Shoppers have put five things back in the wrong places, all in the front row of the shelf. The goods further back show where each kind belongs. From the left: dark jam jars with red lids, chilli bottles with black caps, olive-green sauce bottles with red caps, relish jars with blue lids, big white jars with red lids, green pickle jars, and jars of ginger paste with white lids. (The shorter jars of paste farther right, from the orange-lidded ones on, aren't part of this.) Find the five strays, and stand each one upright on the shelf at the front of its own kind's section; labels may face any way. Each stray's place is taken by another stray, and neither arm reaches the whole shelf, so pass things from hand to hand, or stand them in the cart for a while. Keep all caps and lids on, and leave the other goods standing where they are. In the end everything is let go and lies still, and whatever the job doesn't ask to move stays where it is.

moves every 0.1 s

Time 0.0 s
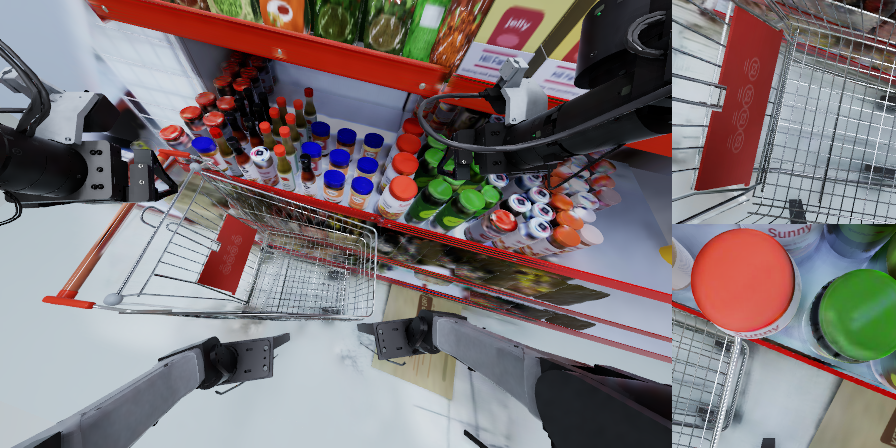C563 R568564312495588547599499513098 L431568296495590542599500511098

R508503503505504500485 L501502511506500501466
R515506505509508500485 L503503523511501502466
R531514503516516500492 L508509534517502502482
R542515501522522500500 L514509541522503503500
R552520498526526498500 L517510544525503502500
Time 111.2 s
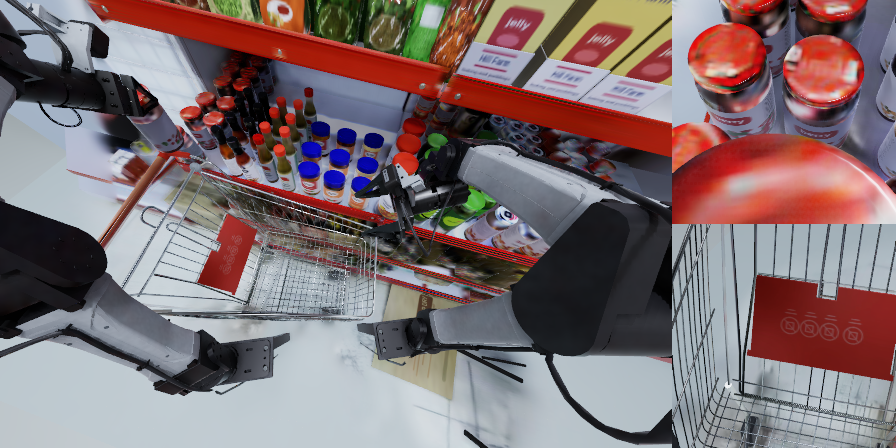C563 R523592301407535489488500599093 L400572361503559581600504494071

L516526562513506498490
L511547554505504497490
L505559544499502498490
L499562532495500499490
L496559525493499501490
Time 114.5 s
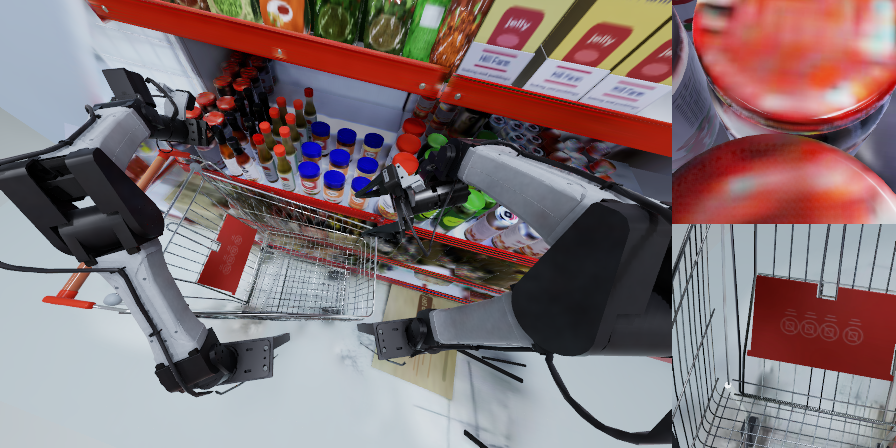C563 R523592301407535489488500599093 L405613383508568573599501489071

L500505502505500500490
L502508499503500499490
L502508498503500498490
L503506497502500498490
L503510494
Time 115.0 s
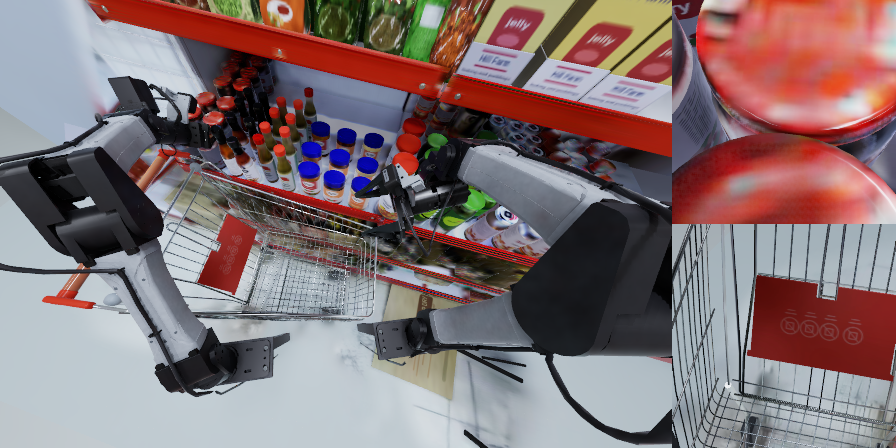C563 R523592301407535489488500599093 L405615384507564576599503488071

L505528486494499496490
L506547479487499494490
L506546480486499494490
L505546480486499493490
L505546480486499493490
L506546480486499493490
L507546481486499493490
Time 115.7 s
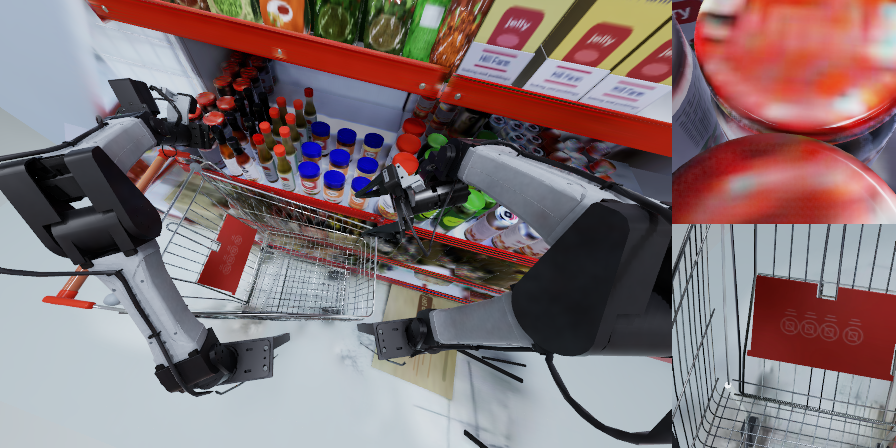C563 R523592301407535489488500599093 L405615384507563577599503488071

L507546481486499493490
L505527487492499495514
L503508495497500497510
L503508495496500498509
L501506495497500498500
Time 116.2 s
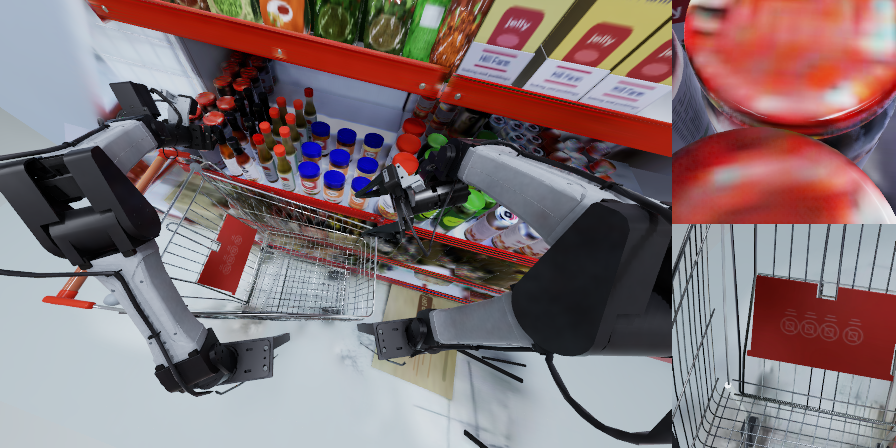C563 R523592301407535489488500599093 L406615384509562578599502487081

L500507495496499499500
L500507495496499499500
L501504488495499499500
L500499481494499499500
L499487468494500498500
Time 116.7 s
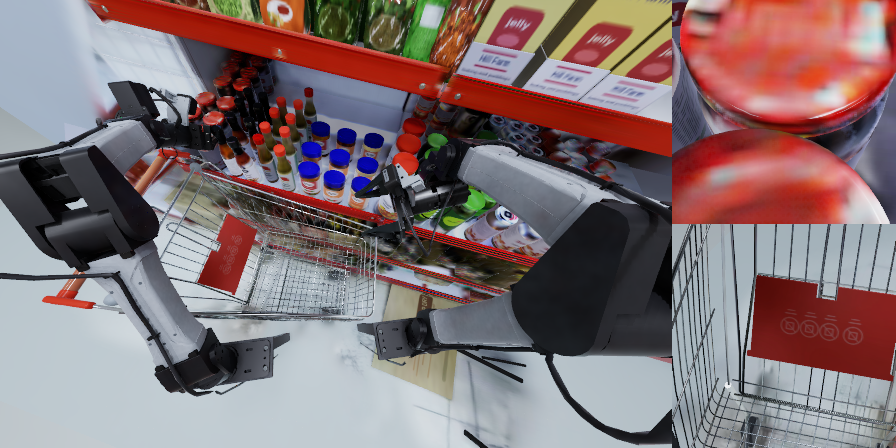C563 R523592301407535489488500599093 L406614383509561578599502487081

L499477459494500498500
L497469452495500499500
L496466451495500499500
L496478459495500499500
L497492468494500499500
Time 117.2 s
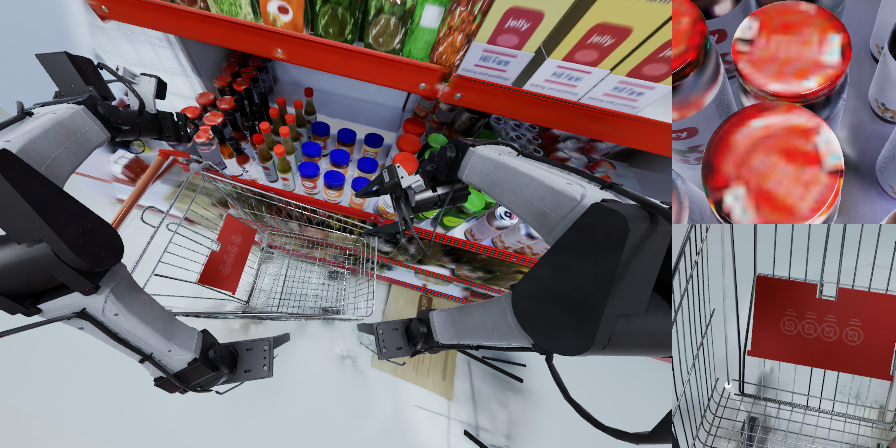C563 R523592301407535489488500599093 L404594369508558581599503488081

L499510478492500498500
L502521485490500497500
L502524488491500497500
L501522490491500498500
L501521491492500498500
